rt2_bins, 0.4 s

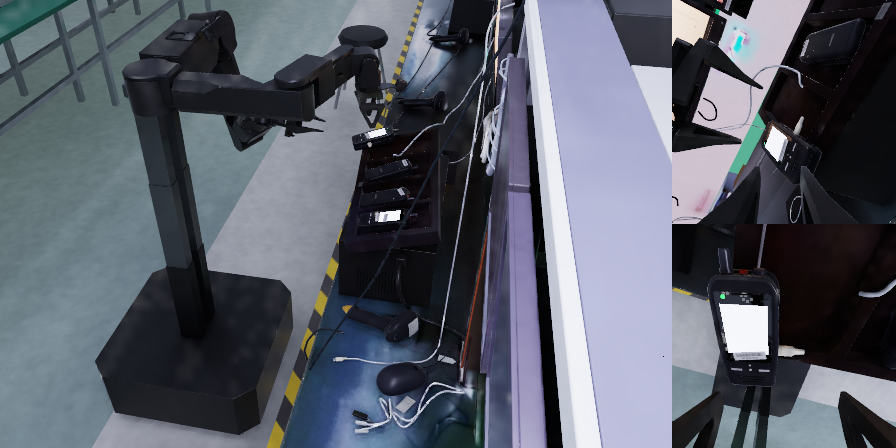R 625 53 331, 8 0 -100, 30 -95 2, 75. L 486 28 305, 99 -9 -10, -13 -45 -88, 26. Base. Camera 834 -1488 1143, -16 78 -61, 98 20 0

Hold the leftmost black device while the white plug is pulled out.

0 128 128 128 128 128 128 66 128 128 128 128 128 128 190 139 139 128
